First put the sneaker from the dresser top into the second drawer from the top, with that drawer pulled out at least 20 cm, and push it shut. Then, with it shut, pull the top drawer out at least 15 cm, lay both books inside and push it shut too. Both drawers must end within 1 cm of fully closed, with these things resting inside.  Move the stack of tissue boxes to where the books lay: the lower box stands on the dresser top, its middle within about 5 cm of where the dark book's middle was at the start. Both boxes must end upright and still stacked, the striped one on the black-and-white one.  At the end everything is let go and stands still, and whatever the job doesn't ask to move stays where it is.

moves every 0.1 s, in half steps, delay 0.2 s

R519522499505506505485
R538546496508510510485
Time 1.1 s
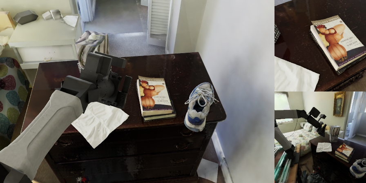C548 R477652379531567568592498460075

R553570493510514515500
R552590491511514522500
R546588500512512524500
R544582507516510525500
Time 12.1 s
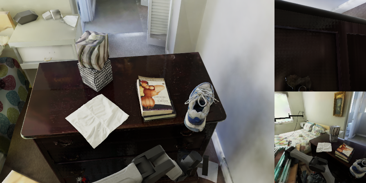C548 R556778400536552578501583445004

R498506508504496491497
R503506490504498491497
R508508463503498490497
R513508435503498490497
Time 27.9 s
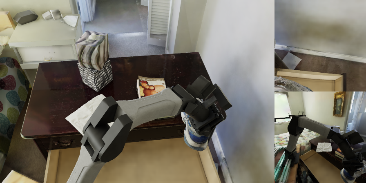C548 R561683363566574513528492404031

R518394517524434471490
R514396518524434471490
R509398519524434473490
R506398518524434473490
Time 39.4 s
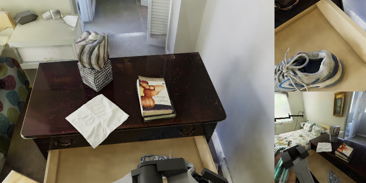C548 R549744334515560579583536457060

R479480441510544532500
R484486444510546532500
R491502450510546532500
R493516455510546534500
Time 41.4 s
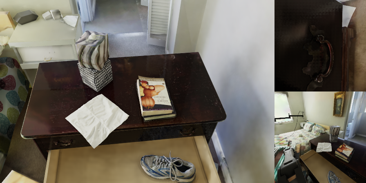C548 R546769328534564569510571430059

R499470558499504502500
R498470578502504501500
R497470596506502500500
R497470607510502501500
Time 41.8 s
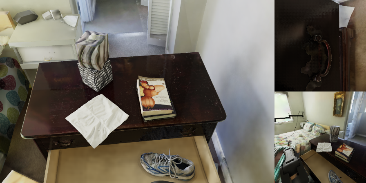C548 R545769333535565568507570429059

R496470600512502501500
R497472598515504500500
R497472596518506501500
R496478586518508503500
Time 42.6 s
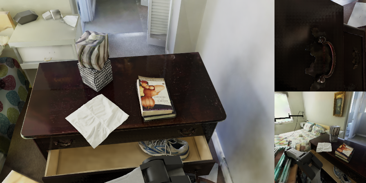C548 R543768361537560571508574433058

R496480602516504500500
R497480598516504500500
R496480600518504501500
R496480600518504501500
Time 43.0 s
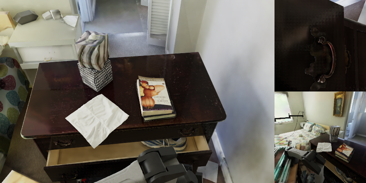C548 R542768376538556573507578437058

R498480572516504502500
R501478560514504502500
R501480552514504502500
R505488543510506503500
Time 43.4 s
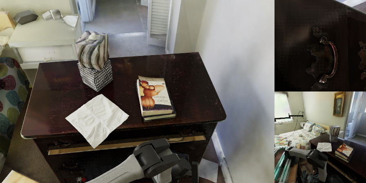C548 R540767388538551577507581442059

R506488539508506502500
R507488535506506502500
R508488533504504501500
R508488533
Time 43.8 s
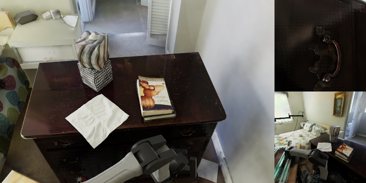C548 R539767394538549578506583445059

R507488535
R509488527
R509488519
R524472496504504501500
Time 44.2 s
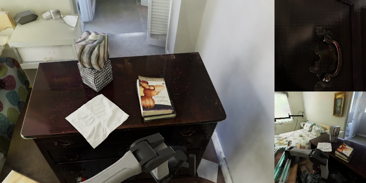C548 R539767396538549579506583445059

R536454472508502502500
R554434459512500503500
R568414448517496507500
R593394452519496507500
R607380472521494508500
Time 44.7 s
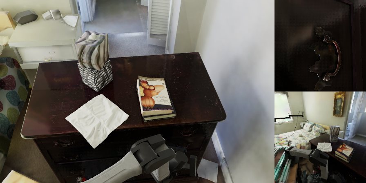C548 R543764391537546581504586449059

R607372495523492508500
R598374505523490514500
R560408501514492516500
R527442493507494519500
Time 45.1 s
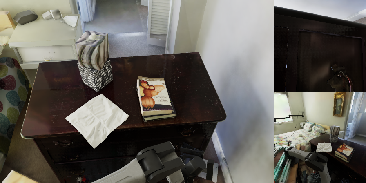C548 R560749391536534587508592461059

R503478482501496521500
R500488477497500520500
R508484479498502514500
R512480478499502512500
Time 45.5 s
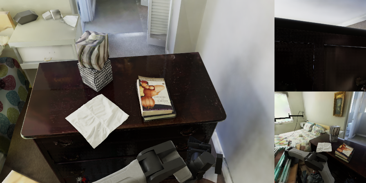C548 R561747393532534589506593463059

R511478482500502508500
R509478488
R507480498
R499490504
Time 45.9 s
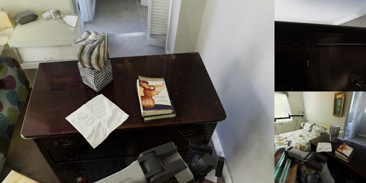C548 R563745390532535588501593463059

R493502502
R489512501
R492512500
R496508501
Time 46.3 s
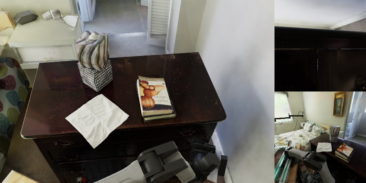C548 R563743390531535588501593463059

R500504500
R500504500
R500504500
R500504500
R500504500
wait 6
R488504515500496500500
R478504529500494500500
R471504538500492500500
R474504535500492500500
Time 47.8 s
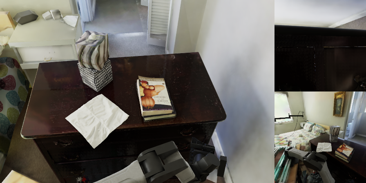C548 R562744391530535589501593463059

R477504531500494500500
R484504523500496500500
R487504519500496500500
R487504519
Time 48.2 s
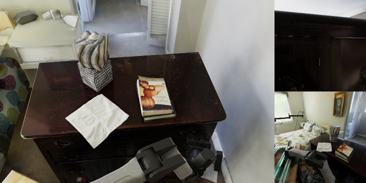C548 R558744395527535590503593463059

R486504521500496500500
R486504523
R486504523500496500500
R489504520
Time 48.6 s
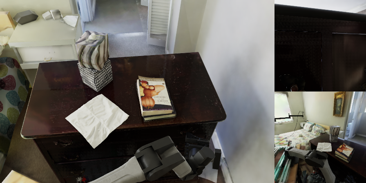C548 R557744397526535590503593463059

R492504516
R492504516
R492504516
R492504516
R492504516
R492504516
R492504514
R492504514
R493502519500496500460
R494498523500496500460
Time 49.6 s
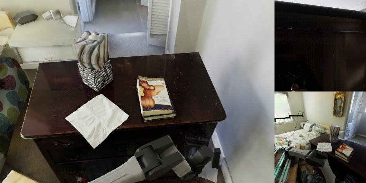C548 R556743398525535590503593463052

R494498523498496499460
R491506518497496503477
R489506520497496503500
R490502522498494501500
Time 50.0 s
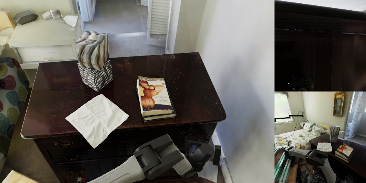C548 R557742399525534591504593464004

R490504522
R490504522
R490504522
R490504522
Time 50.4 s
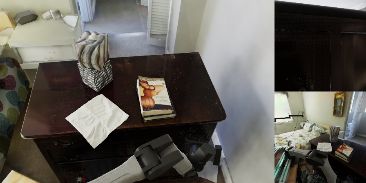C548 R557742399523535591503593463004

R497504505499498498497
R502504486
R507504458499500498497
R512506431
R510506407
R511506381
R512506371
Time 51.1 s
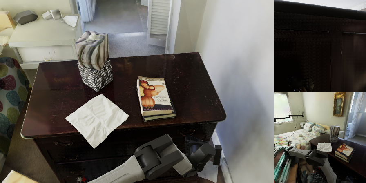C548 R557742398524534591505593463004

R514506363
R513506365496500501497
R512506377
R511506379494502500497
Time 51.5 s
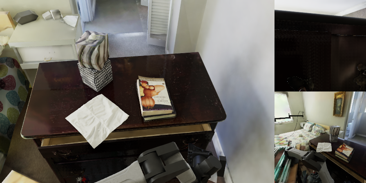C548 R559741381522533592505594465004

R512506383494502500497
R511506389494504500497
R510506409492504500497
R508506415492506498497
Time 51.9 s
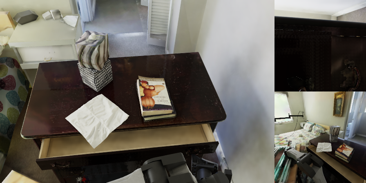C548 R560741369521533592505594466004

R508506422492506498497
R508506430492506498497
R507506434492506500497
R507506436494506500497
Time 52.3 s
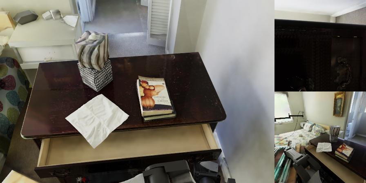C548 R560741363521533592505594466004

R508506440494506500497
R507506442494506498497
R507506444494506498497
R507506444494506500497
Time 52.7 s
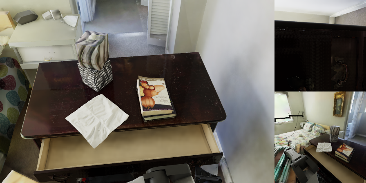C548 R561741358521533592505594465004

R508506448494506500497
R507506452494504500497
R505506458494504500497
R506506462494506500497
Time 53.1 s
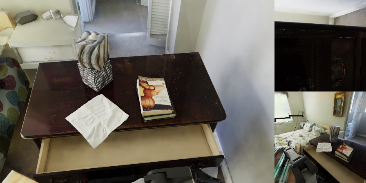C548 R561741356521533592505594465004

R505506464494506498497
R505506464494506498497
R505506466494506500497
R504506470494506500497
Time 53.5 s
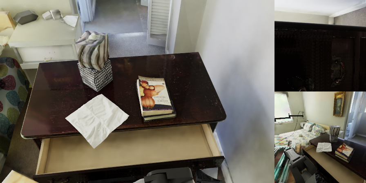C548 R561741355521533592505593465004

R505506474496506501497
R503506480496504499497
R504506486
R502506492
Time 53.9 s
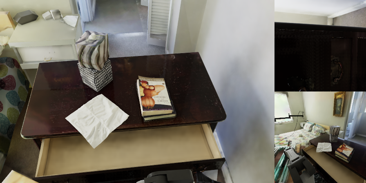C548 R561741353522534592505593464004

R501506496
R500504500
R499504502
R499504502
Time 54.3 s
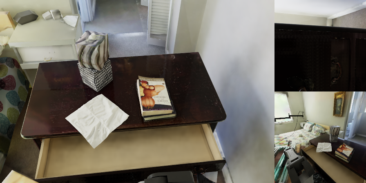C548 R562741351522534591505593464004

R499504504
R499504502
R494492478500502500514
R486482451498502499506
R486442444499500502505
R494394453502498501493
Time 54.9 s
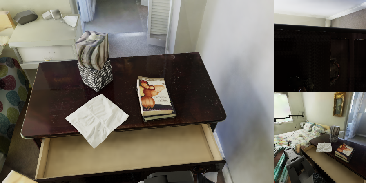C548 R560742347524537590503592461009

R495354478503494495507
R497324505505490489500
R476330535500480477500
R453352552496474470500
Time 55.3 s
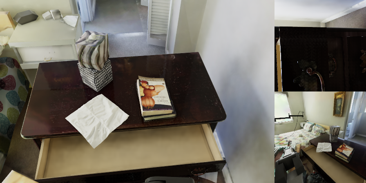C548 R559725338527540588503591458008

R431396566492470467500
R422430576488468466500
R444460562492476475500
R450466557491476471500
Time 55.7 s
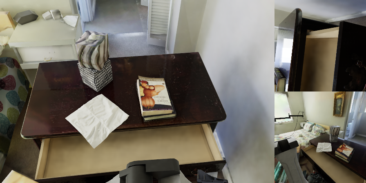C548 R551710344524541588521586454008

R450462557491476464500
R462460548496480468500
R464450559496476462500
R467448564493474455500
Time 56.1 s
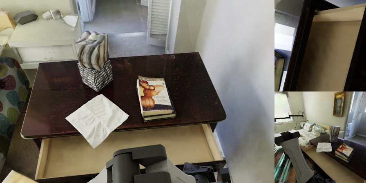C548 R540710349519547586533580450008

R474454553496480462500
R470452560497478458500
R467452564495476455500
R474456553498480462500
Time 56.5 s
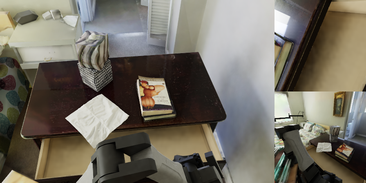C548 R533707355517550585549571449008

R469450562498478460500
R464450565497478458500
R466454557498480462500
R460450566500478463500
